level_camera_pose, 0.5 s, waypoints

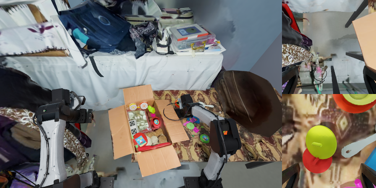R 293 835 500, -3 93 36, 100 0 9, 89. L -314 588 341, 0 89 45, 100 0 0, 98. Camera 882, 0 76 65, 100 0 0
R573709375497593536600500509089 L421647335500589545600500500098

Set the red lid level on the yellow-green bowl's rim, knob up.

R570716376498594535600500505089
